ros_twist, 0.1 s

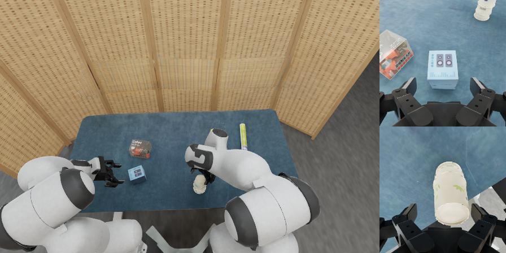R 298 -110 133, -24 25 -94, -69 -72 -2, 85. L 336 303 129, 24 -67 -71, -94 -34 0, 85. Camera -103 -50 1185, 57 -2 -82, -3 -100 0

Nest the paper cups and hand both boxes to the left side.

right_twist: {linear: {x: 0.024, y: -0.025, z: 0.097}, angular: {x: -0.04, y: 0.01, z: 0.01}}
right_gripper: {position: 0.085}
left_twist: {linear: {x: 0.000, y: 0.000, z: 0.000}, angular: {x: 0.00, y: 0.00, z: 0.00}}
left_gripper: {position: 0.085}
